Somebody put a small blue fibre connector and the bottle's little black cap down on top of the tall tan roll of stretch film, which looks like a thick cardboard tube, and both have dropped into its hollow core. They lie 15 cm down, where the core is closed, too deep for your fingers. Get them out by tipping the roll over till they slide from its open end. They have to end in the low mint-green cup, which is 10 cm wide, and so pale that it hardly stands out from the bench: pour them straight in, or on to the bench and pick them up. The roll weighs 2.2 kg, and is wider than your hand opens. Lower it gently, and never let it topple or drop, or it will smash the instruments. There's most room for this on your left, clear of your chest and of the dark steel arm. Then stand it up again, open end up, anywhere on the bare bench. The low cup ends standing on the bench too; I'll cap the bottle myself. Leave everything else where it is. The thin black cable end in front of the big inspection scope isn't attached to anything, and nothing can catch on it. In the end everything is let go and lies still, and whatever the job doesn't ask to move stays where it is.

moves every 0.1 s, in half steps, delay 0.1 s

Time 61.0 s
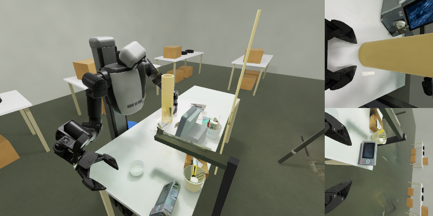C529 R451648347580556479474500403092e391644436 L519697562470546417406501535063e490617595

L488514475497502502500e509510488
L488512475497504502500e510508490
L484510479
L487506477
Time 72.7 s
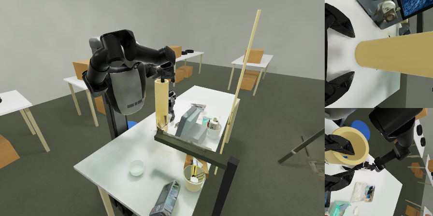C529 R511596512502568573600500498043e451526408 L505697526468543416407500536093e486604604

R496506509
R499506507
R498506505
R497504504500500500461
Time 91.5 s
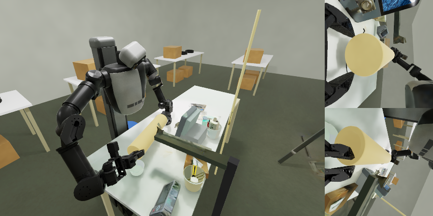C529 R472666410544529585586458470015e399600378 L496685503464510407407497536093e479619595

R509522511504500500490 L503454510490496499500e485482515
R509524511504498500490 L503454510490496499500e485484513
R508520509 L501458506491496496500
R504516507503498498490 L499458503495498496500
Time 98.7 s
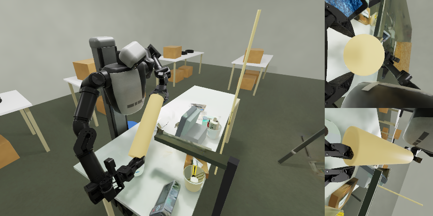C529 R473672404554505584579464451017e402625395 L490630492474548416404499529093e469555611

R501502511 L488480486493502499500
R500502509 L488478486492504502500
R500502509 L489478485492504502500
R500502509 L489478485494504501500
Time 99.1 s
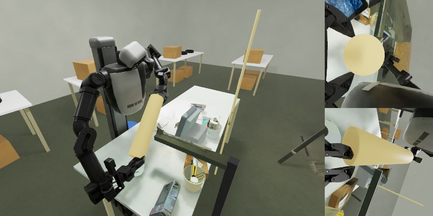C529 R473672405554505584580464451017e402625395 L490631492474548416404499529093e468555611

R500502509 L489478485493502499500
R500502509 L488480486493502499500
R500502509 L488480486494504501500
R500502509 L489478485494504501500
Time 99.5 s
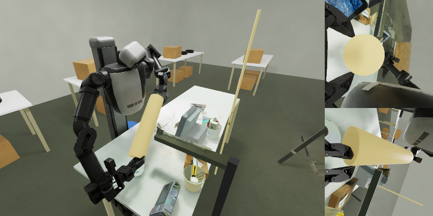C529 R473672405554505584580464451017e403625395 L490630492475548416404499529093e468555611

R500502509 L489480485494504501500
R500502509 L489480488493502499500
R500502509 L489480488493502499500
R500502509 L488480486494504501500
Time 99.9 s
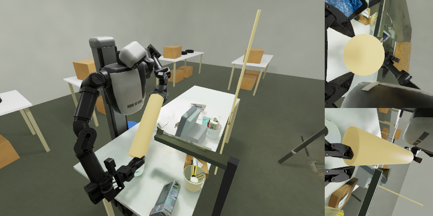C529 R473672405554505584580464451017e403625395 L490630492475548416404499528093e468555611

R500502509 L489480485494504501500
R500502509 L489480485494504501500
R500502509 L488480486494504501500
R500502509 L489480488494504501500
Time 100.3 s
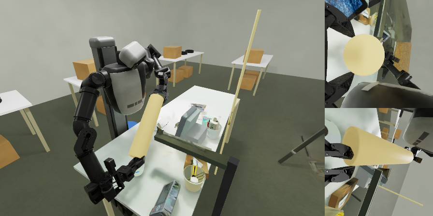C529 R473672405554505584579464451017e402625395 L490630492475548416404499529093e469555611

R500502509 L489480488494502501500
R501502511 L492492493491502500500
R501500513498496501490 L493502499488504502500
R501500513496496500490 L496512505490502503500
R501498513497494499490 L497512506490502503500
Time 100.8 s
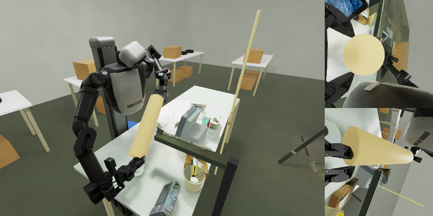C529 R473673405554507584580464452017e402624394 L490632493474545414404500529093e470556611

R502498515497494499490 L497514506490502503500
R502498515497494499490 L498516508492502502500
R501498513497494499490 L498516508492502502500
R502498512 L499514510492502502500e524514502
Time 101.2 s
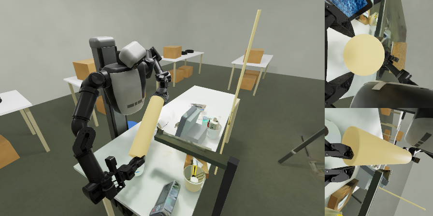C529 R473672406552509585581463454017e402623393 L491637496474541413404500529093e472559612

R501498511 L497506504494502501500e521506500
R500500512497496499490 L497508504494502501500
R501500511 L497514504492502502500
R500498512497496499490 L498518505492502502500
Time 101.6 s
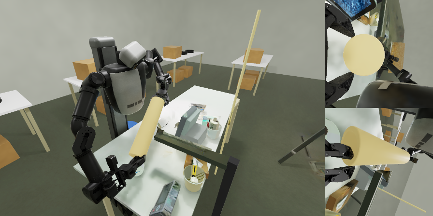C529 R473672407551510585581462456017e401622392 L491641498473538411404500529093e475562612

R500498512497496499490 L499518507492502502500
R501498511497494499490 L499518507492502502500
R501498511497494499490 L499518507491502500500
R501498511496496500490e491500500 L499518507491502500500
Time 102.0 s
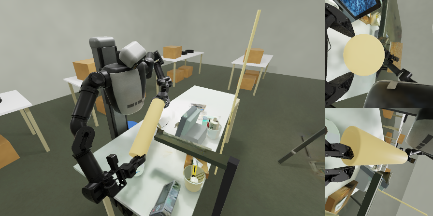C529 R473672408550512586582461458017e401621391 L492646501473534410404499529093e479567612

R501498511e487500501 L499518507492502502500
R499498507 L498506501494502501500
R501498506499498498490 L500508500493502499500
R501498506497496499490 L501512502491502500500
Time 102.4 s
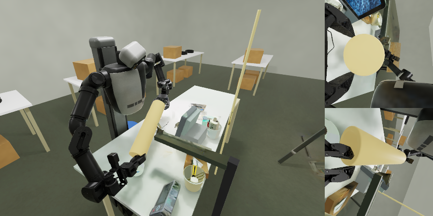C529 R473672409549514586583461460017e399621391 L492650502472531409404499529093e482571612

R502498508 L500518504492502502500e510532497
R500500509497496499490 L500520504494502501500e508534498
R500500509496496500490 L500520504491502500500
R500498509 L500518504491502500500
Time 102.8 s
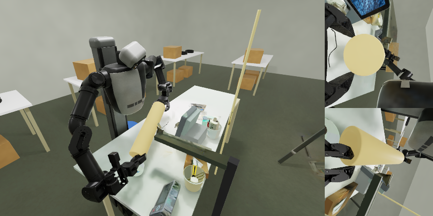C529 R474672410547516586583460462017e400620390 L493656504472527408404499529093e484577612

R500498509497496499490 L500520504491502500500
R500500509497496499490 L500520504491502500500
R499498507 L500510500
R498498505497498499490 L500508500
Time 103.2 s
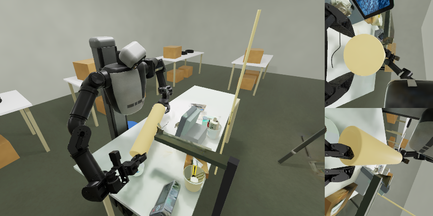C529 R474672411546518587584459464017e399619389 L493661506471524407404499529093e487584610

R501500506496498500490 L503512501493502499500
R501500506 L503518501491502500500
R499498507498496501490e490502503 L503520501490502503500
R499500507497496502490e489504504 L503520501490502503500
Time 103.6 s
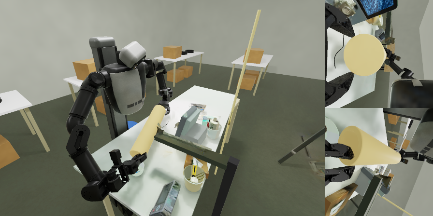C529 R474673411545520587585459466017e398618389 L494666507471520407405499530093e488590609

R501498506 L503520501491502500500
R501498506497498499490 L503520501491502500500e480548488
R499498507 L504520503491502500500e476550486
R500496504 L502508499493500499500
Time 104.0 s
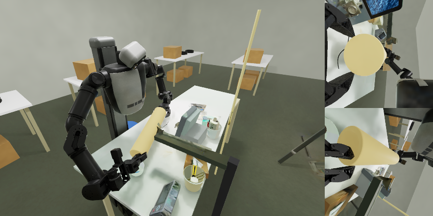C529 R474673412544523587585459468017e396618389 L494671508469516406405499531093e486598606

R500492500497500499490 L503508494491502500500
R496488497496500500490 L506514490489504501500
R495484496 L506520485487504501500
R494484497496500500490 L506520485487504501500
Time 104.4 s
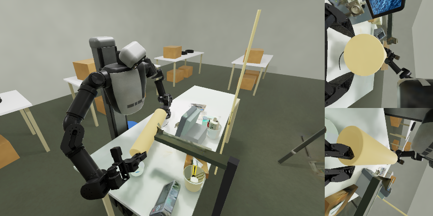C529 R474671412544524587585458469016e394615387 L495675507468510406405499532093e484607602

R494486497494500501490 L507522487489504501500
R494484497 L507520487489504501500
R495486498496498500490 L505520488489502501500
R493484495 L503520485497502499500
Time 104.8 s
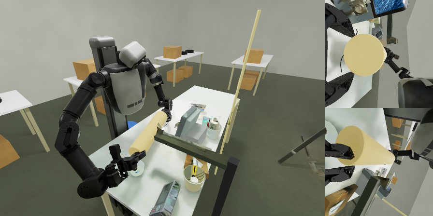C529 R473669411544528585586458470016e390611385 L496680505465503406406499535093e483616597

R491480491496500500490 L503520480506504494500
R491480491 L504518479510504494500
R490478490496500500490 L504514479509504495500
R491478489 L504514479508504493500
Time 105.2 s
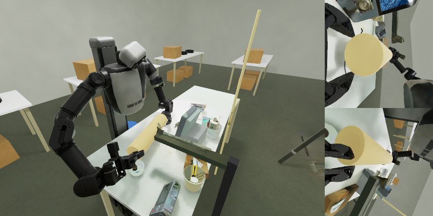C529 R470666409544531584586459471016e387607383 L495686501463511408407498537093e484618595

R491476491496500500490 L504516479509504492500
R494482494 L506506485504502495500
R497484495 L504504486503502496500
R496488493498500501490 L502514483507500496500
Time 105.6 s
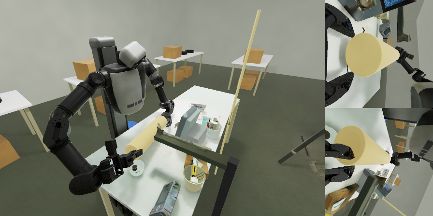C529 R469663408544533584586459471016e383603382 L496689499461517409408499539093e485618595

R493484492 L500518479509502495500
R493484492496498500490 L501514481506502494500
R494484494 L501516481508502493500e494504497
R493484492496500500490 L500516479508502493500
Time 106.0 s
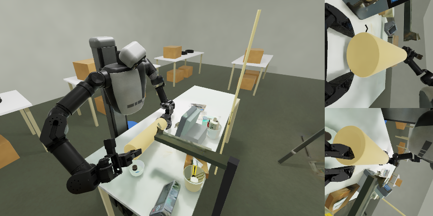C529 R467661406543535583587459473016e382600381 L495695496461526412408499540093e485618594

R492484491 L500514479506500494500
R499488494 L503504485
R500492496497498499490 L503504489502500499500
R500494496 L502510487503500498500
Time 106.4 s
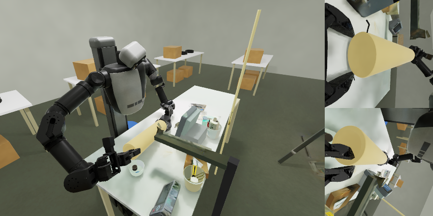C529 R466659406542537583587460473016e380598381 L494698494461531413409499541093e485619594

R498494497 L502514487504500495500
R499496498498498501490 L502514487504500495500
R500490500 L507504501
R500486504 L513502515
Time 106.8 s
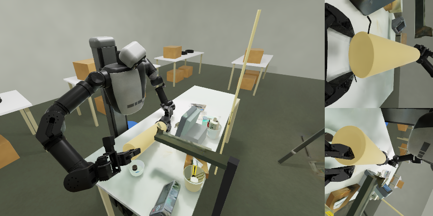C529 R467658405541538583588460475015e380597380 L494701492461534415409500542093e485619594

R499484507498498501490 L517500527
R499484507 L520502532
R500484504 L521504534
R500484504498498501490 L516508532
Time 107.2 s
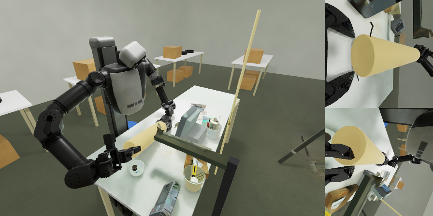C529 R467655407541539583588460475016e378595380 L497699496461533414409501541093e486618594

R499480507 L511508533
R500474512497498502490 L511506533
R499474514 L511504533
R499472514 L510504534
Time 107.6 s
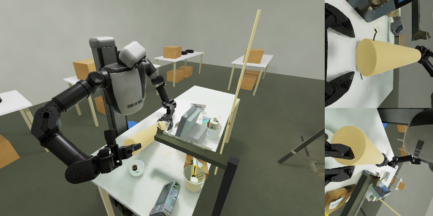C529 R467651409539541582589461477016e376591380 L499699501461533414409501541093e487617595

R497474515498498501490 L510504534
R499472514 L511504533e494494506
R499472514497498502490 L511504533e494496506
R499472514 L512504530
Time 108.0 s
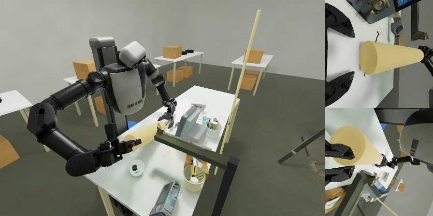C529 R467646412538542582590462478016e373587380 L501697506461533414409501542093e487615597

R498472517 L509504529
R498474517498500501490 L509502529
R500474516 L509500529
R499472519498500501490 L510500531
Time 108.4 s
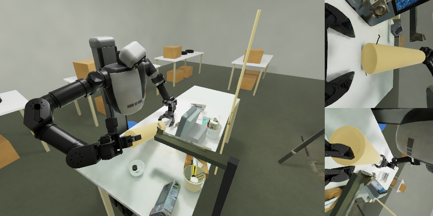C529 R467642416538544581590463478016e370583380 L503696510461533414409501541093e487614598

R501474518 L509500529
R499472519498500501490 L509502529
R501472518 L508500530
R502470520498498501490 L509500529
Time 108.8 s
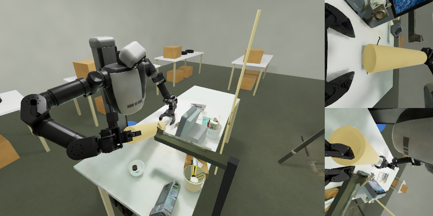C529 R467637419537546581591464479017e368579381 L505694514461533414409501541093e488612599

R504472519 L508502527
R502470520 L507502526
R504472519500502500490 L507500524
R505472520498502501490 L507500524
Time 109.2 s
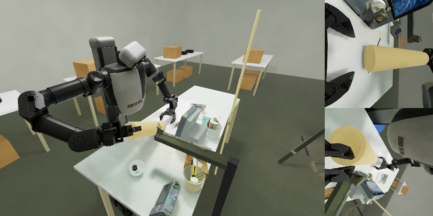C529 R467633423536548580591465480017e366576381 L506692517461533414409501541093e489610600

R505472520 L507500524
R506470522500500500490 L507500524
R506472519 L507500524
R505472520501500502490 L506500522
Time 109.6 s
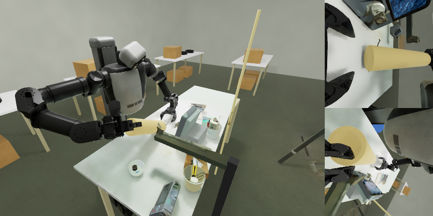C529 R467629427535550579592466480017e364574382 L507691520461533414409501541093e490608600

R506474519 L505500520
R507472521500500500490 L505500518
R510472522498500501490 L505502518
R510472522 L504502516e493498504
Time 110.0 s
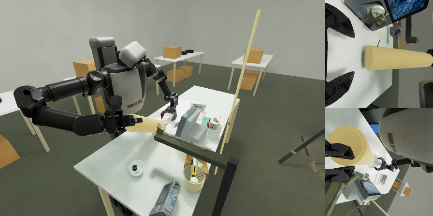C529 R468625431535551578593467481017e364572382 L508689522461533414409501541093e490607601

R510472522501498502490 L504502519e493496504
R509474520 L504500516
R510474522500500500490 L504500516
R509474520 L504500516
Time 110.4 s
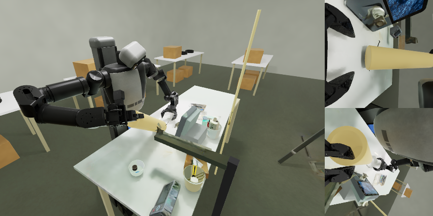C529 R470621435533553578593469481017e365572382 L509688524462533414409501541093e490606602

R512476521500498500490 L503502514
R513476520499498503490 L501504513
R514476522 L501504513
R513476523500498500490 L502504512
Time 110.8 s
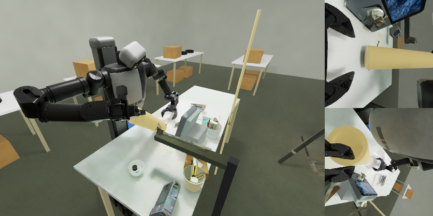C529 R472617440532554578594470483017e367573381 L509687525461533414409501541093e490606602

R514478522501498502490 L502504512
R514478522501498502490 L502504512
R513478523499496503490 L502504512
R512478521 L502504512
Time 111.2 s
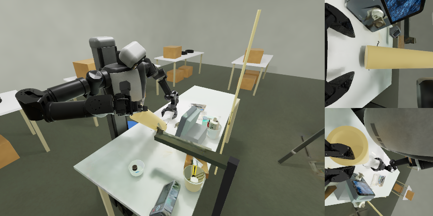C529 R475614444530555578595472484017e370575379 L510687526461533414409501541093e490605602

R513478523 L501506511
R514480522501498502490 L500506509
R515480523499496503490 L500506509
R515480523 L502506508
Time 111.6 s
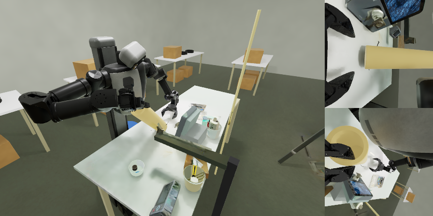C529 R477611448527557578595474486017e376577377 L510687526461533414409501541093e490605602

R514480522501496502490 L502506508
R516482521 L501506506
R516482521499498503490 L500504504
R515482519
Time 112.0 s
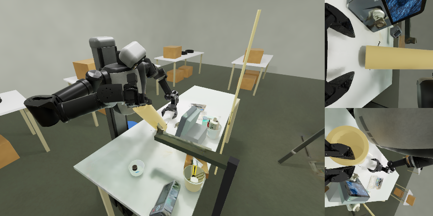C529 R480608453524558578596476488017e383579375 L510687527461534414409500541093e490605602

R516482521500496500490
R518484520501494502490
R521486518499496503490e548496491
R521486518499496503490e546492492
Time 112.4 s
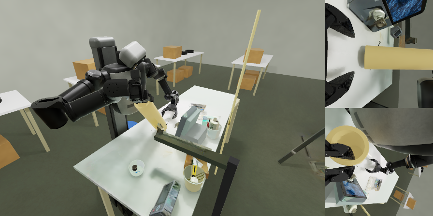C529 R483605457521559578597477492017e392580373 L510687527461534414409500541093e490605602

R521486518499496503490
R521486518500496504490
R520486519
R520486519501498502490
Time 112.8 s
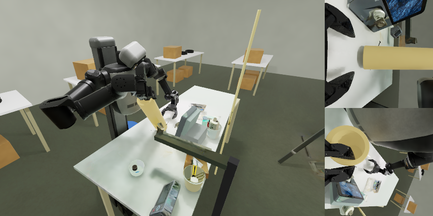C529 R486603462517560578598478495017e401580372 L510687527461534414409500541093e490605602

R520488519499496503490
R521488520
R521488520500496504490
R519490521
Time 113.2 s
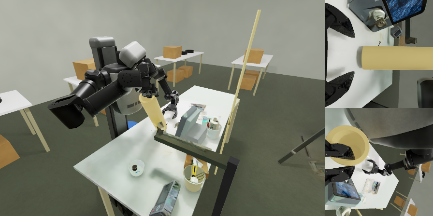C529 R489601466514561578598480499017e410579372 L510687527461534414409500541093e490605602

R519490521502496503490
R519490521499496503490
R519490521499496503490
R519490521500496504490
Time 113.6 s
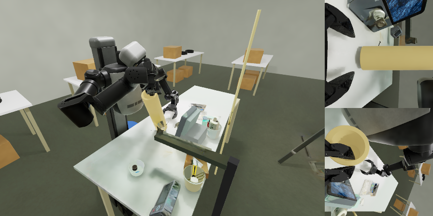C529 R492600471510562578598482502017e419578373 L510687527461534414409500541093e490605602

R519492521
R515492523500498504490
R514492524
R516494525499498503490
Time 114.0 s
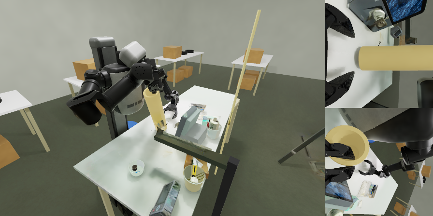C529 R495598476507563577599484505017e427577376 L510687527461534414409500541093e490605602

R516494525500498504490
R516494525
R515494523500498504490e532482512
R516496521e532480512
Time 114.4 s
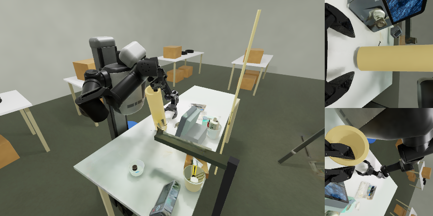C529 R497597482504564577599486507018e434575378 L510687527461534414409500541093e490605602

R517496522499500503490
R515496526497500504490
R515498526
R515498526500502504490
